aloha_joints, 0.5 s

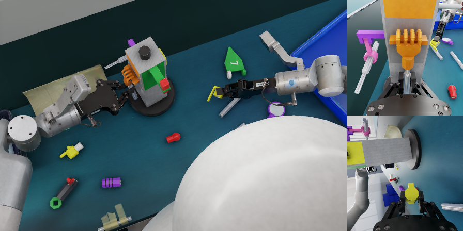R joints 31 71 -76 -97 125 30 26, 341 -154 79, 31 89 -34, -11 -32 -94, 21. L joints -30 50 52 -84 -45 -7 -53, 421 70 137, 15 -96 -23, -99 -16 0, 11. Camera 86 84 1034, 25 -10 -96, -37 -93 0
[-0.527, 0.866, 0.908, -1.465, -0.791, -0.116, -0.926, 0.16, 0.542, 1.245, -1.319, -1.689, 2.188, 0.522, 0.455, 0.31]

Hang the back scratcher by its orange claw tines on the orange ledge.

[-0.529, 0.857, 0.911, -1.451, -0.787, -0.126, -0.932, 0.42, 0.542, 1.245, -1.319, -1.689, 2.188, 0.523, 0.455, 0.00]
